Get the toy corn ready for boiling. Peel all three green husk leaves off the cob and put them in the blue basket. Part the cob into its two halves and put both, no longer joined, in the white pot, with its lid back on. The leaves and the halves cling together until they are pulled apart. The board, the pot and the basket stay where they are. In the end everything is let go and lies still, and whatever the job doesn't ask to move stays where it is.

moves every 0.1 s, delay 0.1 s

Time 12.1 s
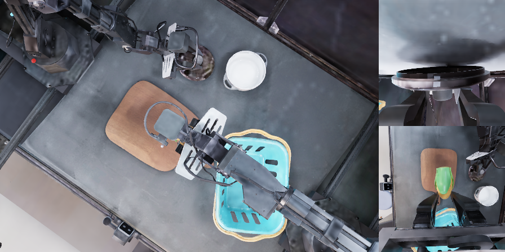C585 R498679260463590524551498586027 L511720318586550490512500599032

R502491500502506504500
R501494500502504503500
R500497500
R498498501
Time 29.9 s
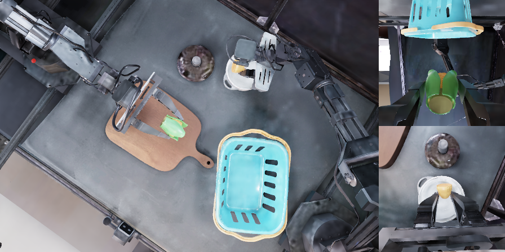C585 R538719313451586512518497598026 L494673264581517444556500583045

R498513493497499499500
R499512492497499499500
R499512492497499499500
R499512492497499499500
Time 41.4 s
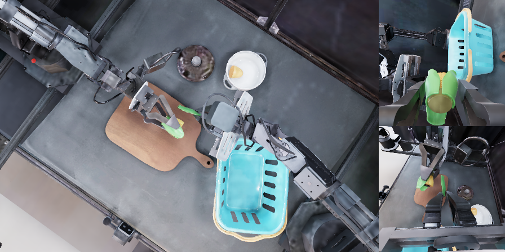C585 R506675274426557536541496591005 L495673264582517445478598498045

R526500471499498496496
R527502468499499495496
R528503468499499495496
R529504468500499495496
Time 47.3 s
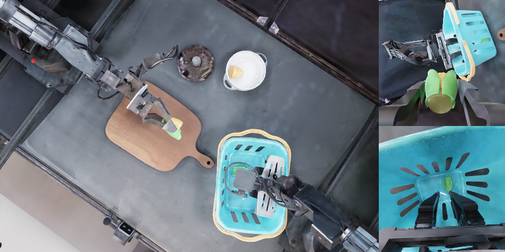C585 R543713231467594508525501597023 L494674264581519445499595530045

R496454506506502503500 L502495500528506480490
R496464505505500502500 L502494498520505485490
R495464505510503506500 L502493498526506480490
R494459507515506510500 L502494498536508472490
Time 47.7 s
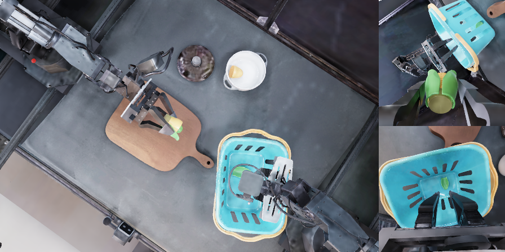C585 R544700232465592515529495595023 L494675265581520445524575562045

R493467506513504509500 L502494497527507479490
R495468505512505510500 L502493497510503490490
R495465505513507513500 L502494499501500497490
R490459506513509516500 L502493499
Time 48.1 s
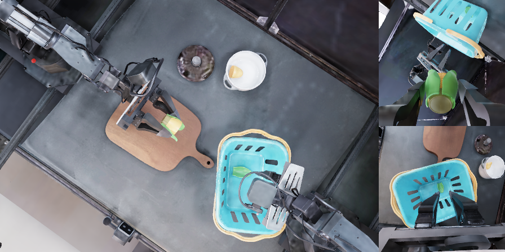C585 R542687234454583533539485591023 L494675264581519444539553575045

R486459508512509517500 L502494498
R488471507509506512500 L502495498
R480475510506505510500 L501495498
R472476514504507510500 L501497499
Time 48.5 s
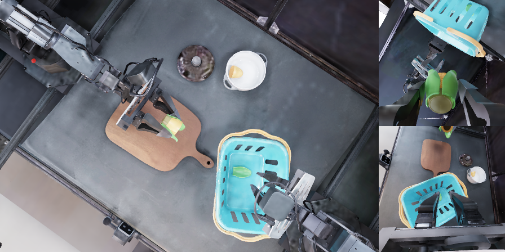C585 R538677235446571545550484585023 L494674264581518444540553575045

R465473517503508512500 L501498500
R460478518503506510500
R457484520502506508500
R456489520501505507500
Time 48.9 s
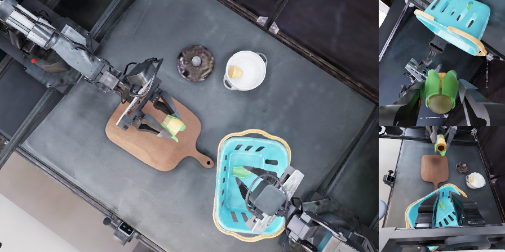C585 R528672240443565550560491580023 L494673264581518444540553575045

R465490515501503505500
R466490515501503506500
R462490517500504508500
R458490518500504509500
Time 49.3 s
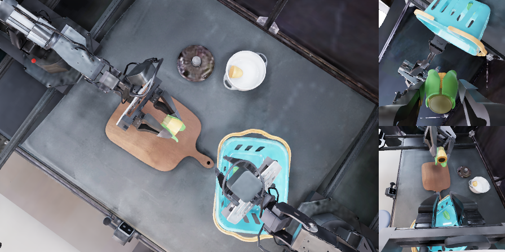C585 R515672246443563553566497575023 L494673264581517444540553575045

R465490514501503507500
R470493513502501505500
R474495512502500504500
R477496512502500504500
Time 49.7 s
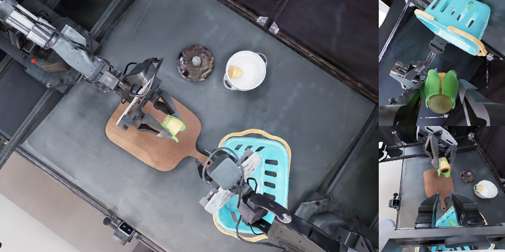C585 R506673250442560554569501572023 L494673264581517444540553575045

R480494511501500504500
R482493509502500503500
R486492509502500503500
R487492508502500503500
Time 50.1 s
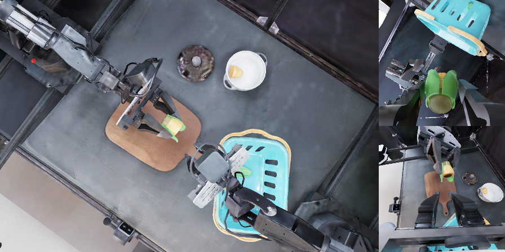C585 R501674252441560554569503572023 L494673264581517444540553575045

R488492507501500503500
R489492508501500503500
R489491508502500503500
R491491507502500503500
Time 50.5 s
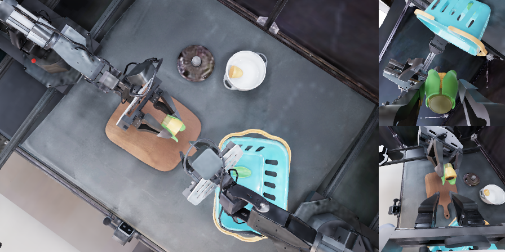C585 R498675253441559554569503572023 L494673264581517444540553575045

R494491506502500503500
R495489505502500503500
R496489505
R497490505
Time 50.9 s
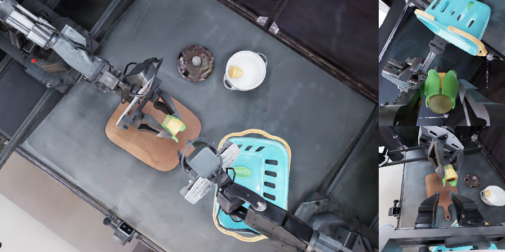C585 R497675254440559554569503572023 L494673264581517444540553575045

R497490504
R498492503
R498494502
R499496501
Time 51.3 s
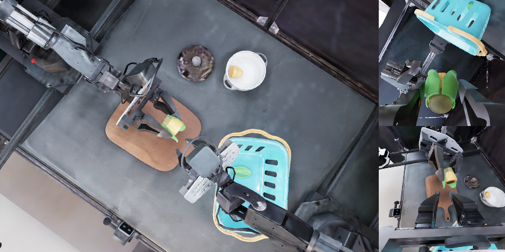C585 R496674255439557555569504572023 L494673264581517444540553575045

hold
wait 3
R498501503
R496502505
R496502506
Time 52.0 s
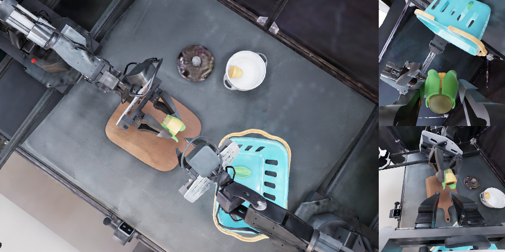C585 R496673255439557555569504572023 L494673264581517444540553575045

R495505505
R494506504
R493506504
R495505503
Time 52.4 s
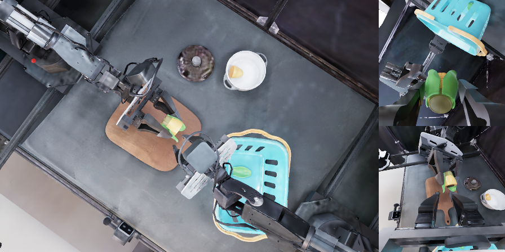C585 R494674257439556555569504572023 L494673264581517444540553575045

R496505503
R496505503
R497505502
R498503502
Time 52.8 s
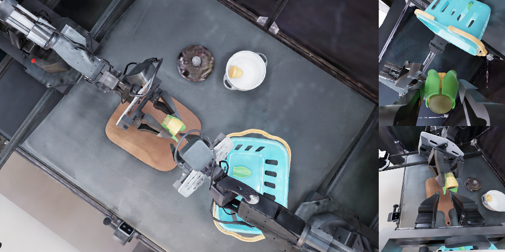C585 R493674258439556555569504572023 L494673264581517444540553575045

R500503501
R499503500
R500504500
R499503500
R500502500
hold
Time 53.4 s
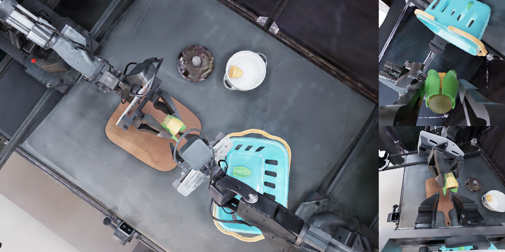C585 R493675258439557555569504572023 L494673264581517444540553575045

hold
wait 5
R500500500500500500477
R500500500500500500477
R500500500500500500490
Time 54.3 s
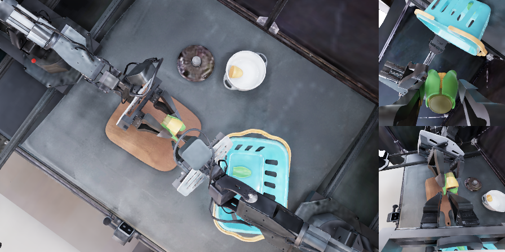C585 R493675258439557555569504572004 L494673264581517444540553575045

hold
hold
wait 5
L500500499501500500519
L500500500501500500519
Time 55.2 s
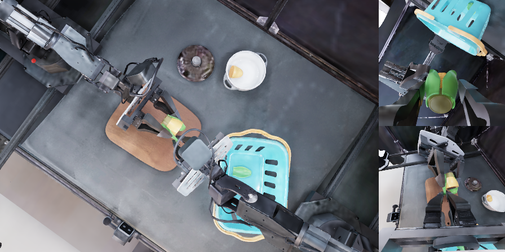C585 R493675258439557555569504572004 L494673264581518445540553575050

L500500500500500500513
L500500499
hold
hold
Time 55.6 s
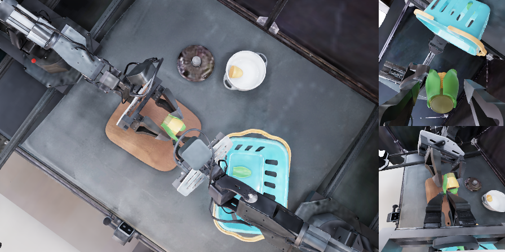C585 R493675258439557555569504572004 L494673264581518445540553575063

hold
L499500500484497511500
L499500500468494522500
L500501500459492529500
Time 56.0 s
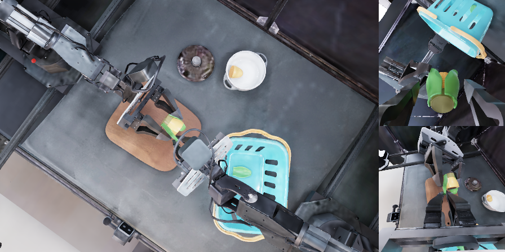C585 R493675258439557555569504572003 L494673264581517444533565568063

L501502502458491530500
L501504503458491530500
L501505503459491531500
L500507502475494520500
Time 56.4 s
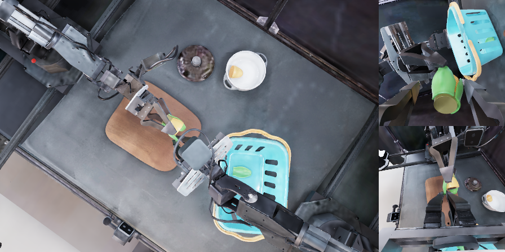C585 R493675258439557555569504572003 L495671263581516444490598514063

L499510501491498508500
L499510501499499503500
L498509501
L498508502
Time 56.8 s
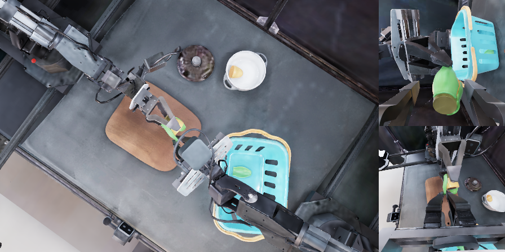C585 R493675258439557555569504572003 L495672264582516445485599505063

L497509501
L497509501
L498507500
L498504500
